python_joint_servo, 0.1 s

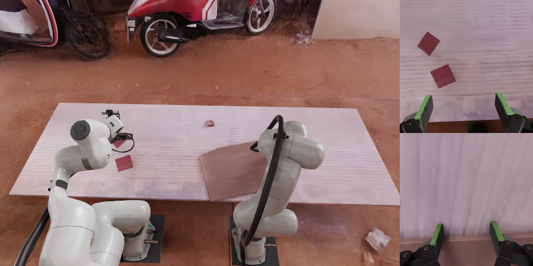R joints -7 22 -19 -138 19 159 37, 432 -536 5, 1 -1 -100, -98 -22 -1, 72. L joints 5 -63 7 -160 2 126 10, 349 365 392, 48 0 -88, 1 -100 1, 91. Camera -195 -36 1254, 56 1 -83, 3 -100 0
right.servo_j([-0.116, 0.390, -0.326, -2.417, 0.335, 2.783, 0.652])
right.gripper.move(0.072)
left.servo_j([0.084, -1.098, 0.125, -2.799, 0.039, 2.205, 0.178])
left.gripper.move(0.091)

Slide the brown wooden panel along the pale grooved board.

right.servo_j([-0.107, 0.354, -0.327, -2.461, 0.329, 2.782, 0.647])
